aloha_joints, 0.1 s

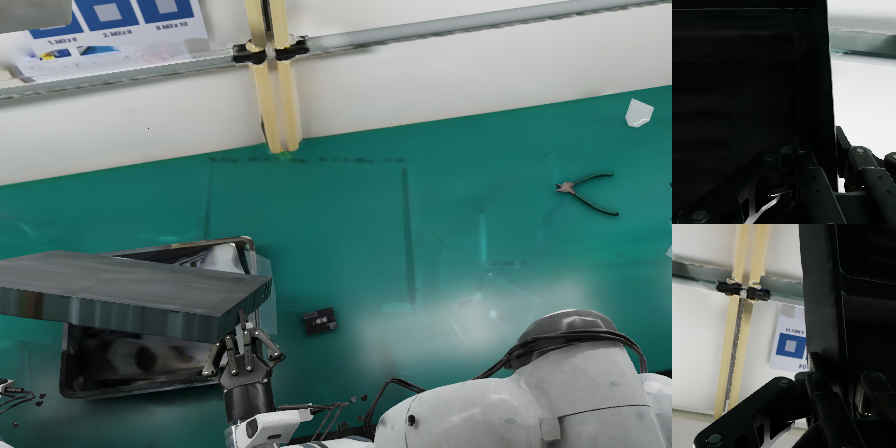R joints 31 5 55 -138 -96 92 128, 297 138 328, 100 3 -3, -3 98 -20, 18. L joints 24 -5 36 -153 -103 92 149, 438 575 331, 94 -31 13, 31 95 -1, 21. Camera 2 30 1260, 42 -8 -90, -18 -98 0
[0.420, -0.083, 0.628, -2.671, -1.800, 1.607, 2.597, 0.23, 0.537, 0.088, 0.964, -2.408, -1.682, 1.605, 2.240, 0.21]

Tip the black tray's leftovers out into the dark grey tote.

[0.409, -0.154, 0.607, -2.681, -1.813, 1.674, 2.560, 0.00, 0.511, 0.050, 0.959, -2.409, -1.646, 1.692, 2.206, 0.00]
